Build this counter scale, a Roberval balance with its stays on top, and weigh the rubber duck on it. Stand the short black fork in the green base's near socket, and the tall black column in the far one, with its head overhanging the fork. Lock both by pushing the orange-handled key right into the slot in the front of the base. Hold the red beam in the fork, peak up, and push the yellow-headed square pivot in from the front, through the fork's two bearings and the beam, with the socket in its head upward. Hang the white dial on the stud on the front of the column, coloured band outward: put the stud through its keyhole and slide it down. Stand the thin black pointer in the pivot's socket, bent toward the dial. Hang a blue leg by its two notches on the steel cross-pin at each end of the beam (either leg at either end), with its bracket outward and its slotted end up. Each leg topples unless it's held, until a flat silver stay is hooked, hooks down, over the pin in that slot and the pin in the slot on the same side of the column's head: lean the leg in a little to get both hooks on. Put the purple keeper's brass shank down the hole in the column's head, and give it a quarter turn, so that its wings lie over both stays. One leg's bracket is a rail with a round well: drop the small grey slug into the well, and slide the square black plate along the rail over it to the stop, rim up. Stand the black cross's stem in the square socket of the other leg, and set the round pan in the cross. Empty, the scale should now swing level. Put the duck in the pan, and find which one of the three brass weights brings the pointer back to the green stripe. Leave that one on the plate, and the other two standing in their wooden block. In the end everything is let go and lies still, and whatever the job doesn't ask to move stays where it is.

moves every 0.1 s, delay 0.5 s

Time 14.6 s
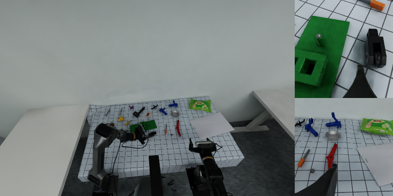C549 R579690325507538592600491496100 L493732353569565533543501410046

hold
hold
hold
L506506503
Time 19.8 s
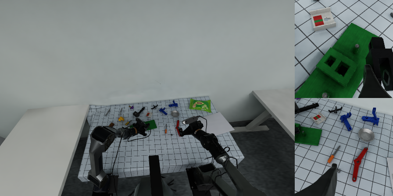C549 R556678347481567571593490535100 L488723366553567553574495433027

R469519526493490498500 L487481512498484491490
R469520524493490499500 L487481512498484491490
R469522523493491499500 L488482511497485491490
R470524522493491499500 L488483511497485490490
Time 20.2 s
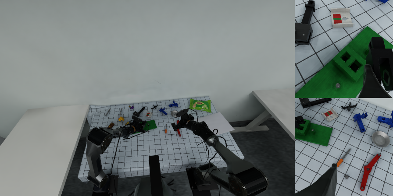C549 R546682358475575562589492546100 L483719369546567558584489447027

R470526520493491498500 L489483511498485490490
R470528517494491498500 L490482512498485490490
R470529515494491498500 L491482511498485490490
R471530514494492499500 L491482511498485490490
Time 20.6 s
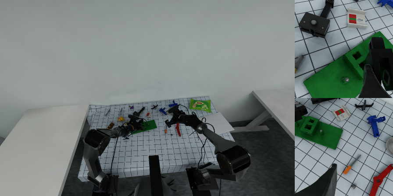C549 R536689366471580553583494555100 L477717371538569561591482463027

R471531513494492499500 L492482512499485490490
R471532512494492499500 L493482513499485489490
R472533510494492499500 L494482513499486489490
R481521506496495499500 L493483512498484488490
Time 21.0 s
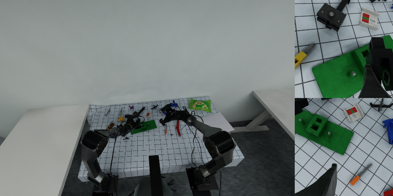C549 R525700372468585543577497564100 L471716371532572562595473482027

R490510502498497500500 L492484512496482487490
R496502500 L492484511495481487490
R498500500 L493485510494480486490
L495486509494480486490
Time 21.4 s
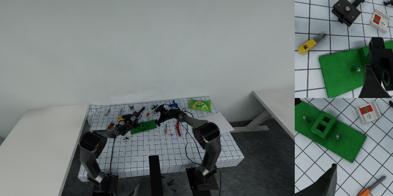C549 R516711376466587535572500570100 L468715371527575561594466500027

L496487509494480485490
L498488509494481485490
L499488509494481485490
L501488508494482485490
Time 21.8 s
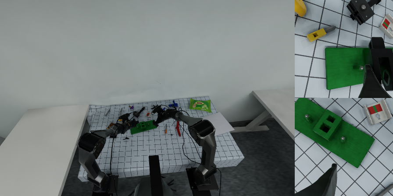C549 R515712376466588534571501571100 L464715371523579557588457523027

L502489508494482486490
L503490508493482485490
L504491508492482485490
L506493509492483485490
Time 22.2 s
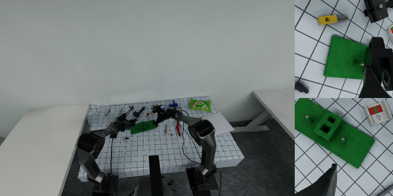C549 R515712376465588533570501571100 L463716370523582552576451544027

L507495508491483485490
L508496508491483485490
L509496508490483485490
L510497509490483485490
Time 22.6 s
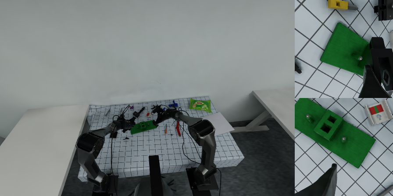C549 R515712376465588533570501571100 L464715369526585546559448562027

L511497510490484485490
L512498510489484485490
L513498511489485486490
L513498511489485486490
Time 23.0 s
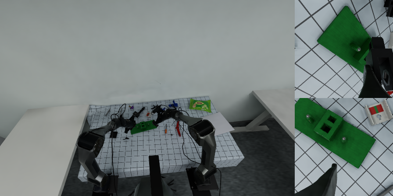C549 R515712376465588533570501571100 L466716368532586539539450577027

L514497512489485485490
L514498513488485485490
L515499513488485485490
L515500514488486485490
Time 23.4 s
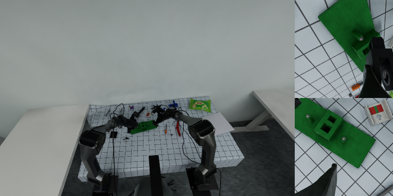C549 R515712376465588533570501571100 L471717368540586532519458589027

L515501515488487486490
L514501515489488487490
L512501515490489488490
L507499512494491492490
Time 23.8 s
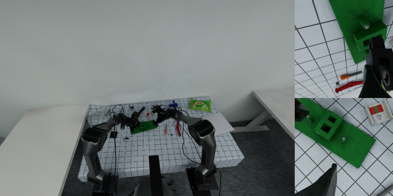C549 R515712376465588533570501571100 L476718369550583526499471596027

L505500512495493494490
L504501512496493495490
L503501511497495496490
L501502510498495497490
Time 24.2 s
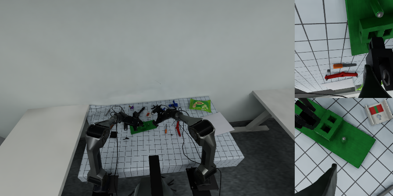C549 R515712376465588533570501571100 L481720371559578520485486598027

L500503510499496499490
L500504510499497499490
L499504509499497499490
L499501508
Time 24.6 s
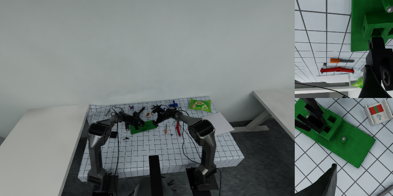C549 R515712376465588533570501571100 L483721372563576518480493598027

L499499508
L499497509
L499497509
L499497508
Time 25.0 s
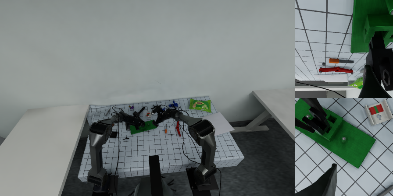C549 R515712376465588533570501571100 L483723373563575517479495598027

L498497508
L498498507
L498499505
L499500503
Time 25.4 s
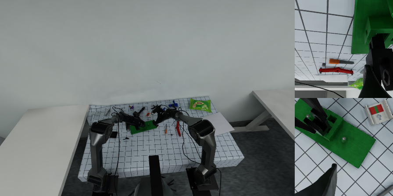C549 R515712376465588533570501571100 L483724373564575517479496598027

hold
hold
L499502502501498501490
L499504501501497501490
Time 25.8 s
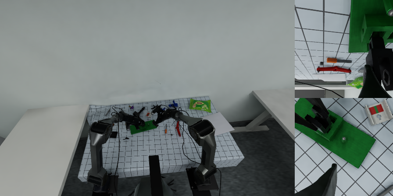C549 R515712376465588533570501571100 L483723374564575518477496597027

L499503500
L500503497
L500503496
L500503495
L500503495
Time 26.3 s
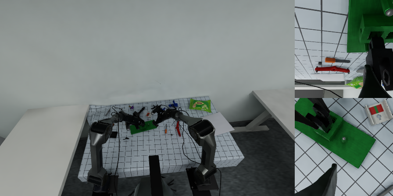C549 R515712376465588533570501571100 L483723376563575521475495597027

L500502496
L500500498
hold
hold
hold
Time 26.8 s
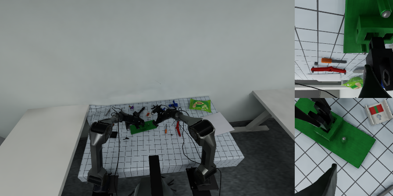C549 R515712376465588533570501571100 L482724375563575521473495596027

L501500499
L502500499
L502500499
L502499499
L502501500500501500490
L502502500
L502504501
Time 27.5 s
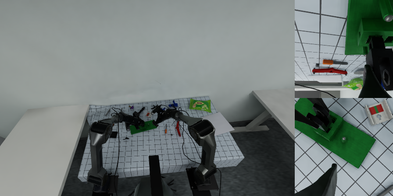C549 R515712376465588533570501571100 L482724375562575521473495596027

L502506501499501500490
L503507501
L503508502498500500490
L503508503
L503509502
L503509502
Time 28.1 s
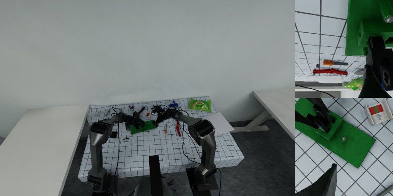C549 R515712376465588533570501571100 L482725375562576521474495596027

L502510502
L501510502
L500510501
L499511499
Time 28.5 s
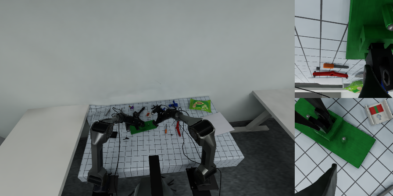C549 R515712376465588533570501571100 L482727375562576520474496596027

L499510499
L499507499
L499506499
L499506499
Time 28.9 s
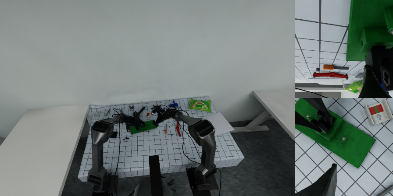C549 R515712376465588533570501571100 L483729375563576520474496597027

L499506499
L499506499
L499505499
L499505499
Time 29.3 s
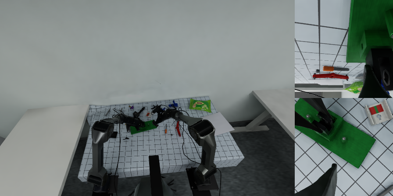C549 R515712376465588533570501571100 L483730375563575520474496597027

L499505499
L499504499
L499504499
L499504499
L499504499
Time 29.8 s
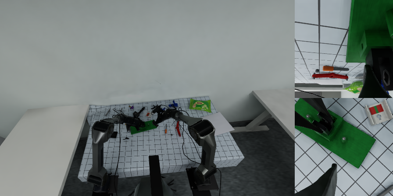C549 R515712376465588533570501571100 L483730375563575520474496596027

L500500500
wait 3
L500500501501500500514
L500500501501500500513
L500500500501500500511
L501495500
L502493500
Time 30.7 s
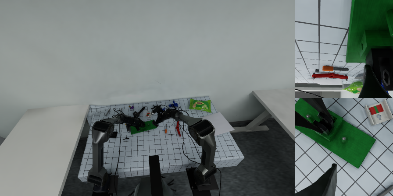C549 R515712376465588533570501571100 L483730375563575520474496596027

L502493500
L495485499
L488477497
L484474495
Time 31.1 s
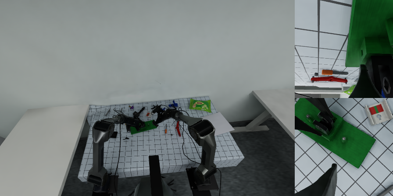C549 R515712376465588533570501571100 L482732375562576520473497596039

L480476494
L478483494501502503500
L478489493503503506500
L476497494505505510500
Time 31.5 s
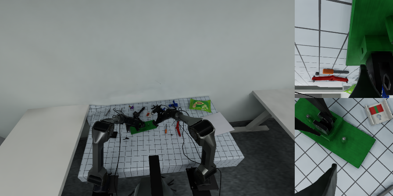C549 R515712376465588533570501571100 L482729375562576521474495597039

L474502495507506513500
L470505499510508516500
L467505501512509518500
L467505504513510518500
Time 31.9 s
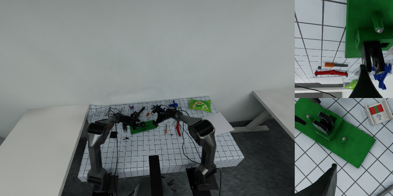C549 R515712376465588533570501571100 L475723373560577521477492597039

L467504506513510519500
L467503508513510518500
L468502509514510518500
L469501510514511518500
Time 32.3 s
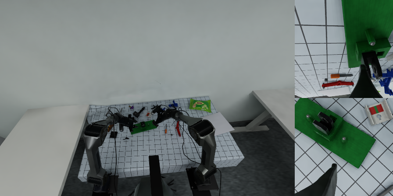C549 R515712376465588533570501571100 L467724370550584522488481597039

L470500511514512518500
L471499513513512518500
L472498514513513517500
L474497516514513517500
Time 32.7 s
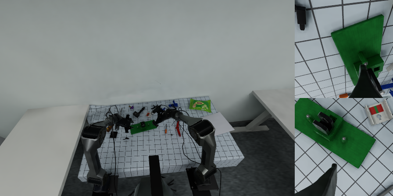C549 R515712376465588533570501571100 L458725371536589528505469595039

L476496517514514517500
L478494518514514516500
L480493518514515516500
L482492519514515516500
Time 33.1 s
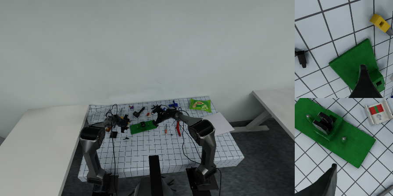C549 R515712376465588533570501571100 L449726374522591536527459587039

L484492520514515516500
L486491520513516515506
L488492520513516514506
L491493520513516513518
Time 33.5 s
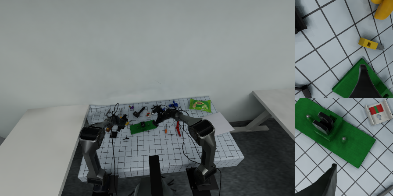C549 R515712376465588533570501571100 L444725378514589543546456577039

L493494520513517514516
L496496519512517514520
L498496518511518513513
L501497518511518513509
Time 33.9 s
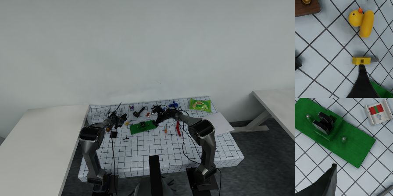C549 R515712376465588533570501571100 L440723383508585552566456561044

L503497518511519512500
L505497519512519512500
L508497519512520511500
L511497519512520510500
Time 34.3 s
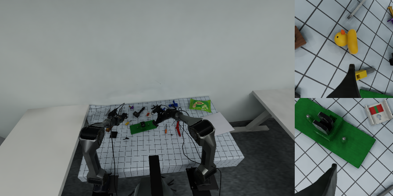C549 R515712376465588533570501571100 L439721389507578562584462539072

L513497518511521510500
L515497518511522509500
L517498517511522508500
L519500515511522507500
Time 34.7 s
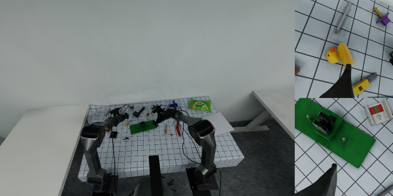C549 R515712376465588533570501571100 L441721392510574567594470519074

L520501514510521506500
L521504512510522506500
L521505510510522506500
L521507508509521505500
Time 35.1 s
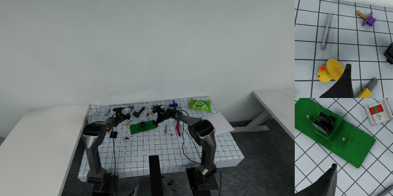C549 R515712376465588533570501571100 L445722396519569570598481492074

L519507507508519504500
L516506507506516503500
L513505505505513502500
L510504505504510501500
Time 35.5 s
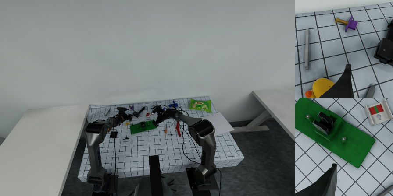C549 R515712376465588533570501571100 L452724399531565569594490467074

L508503504504509501500
L508502504504508500500
L508502504504508500500
L508502504504507500500
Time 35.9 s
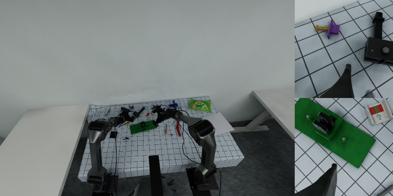C549 R515712376465588533570501571100 L458728399541564565586497449074

L505501505503505500500
L503499505502503499500
L502497505
L501497504
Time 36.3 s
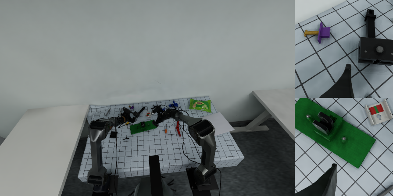C549 R515712376465588533570501571100 L460730399545563563581500442074

L500497504
L500497505
L500498504
L500498503
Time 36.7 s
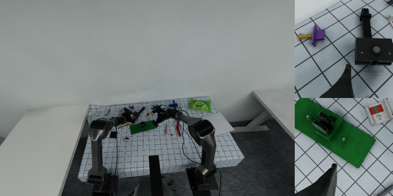C549 R515712376465588533570501571100 L461731399547563562579502438074

hold
hold
hold
hold
